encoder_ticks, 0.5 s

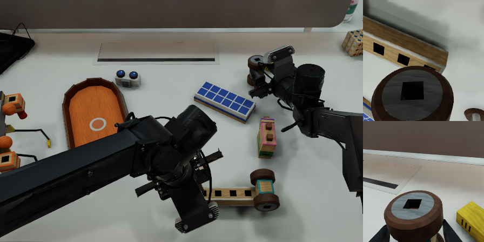R joints 3 144 98 35 -22 -7, 667 -208 61, 89 41 -20, 42 -91 2, 49. L joints -47 107 88 -50 -6 114, 309 3 101, 29 -18 -94, -30 91 -27, 31. Camera -1 3 698, 61 1 -79, 0 -100 -2
2086,3691,3164,2444,1799,1972,49,1517,3264,3049,1474,1976,3351,31

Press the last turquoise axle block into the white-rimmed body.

2085,3697,3160,2423,1798,1971,18,1482,3368,3157,1363,1913,3553,19
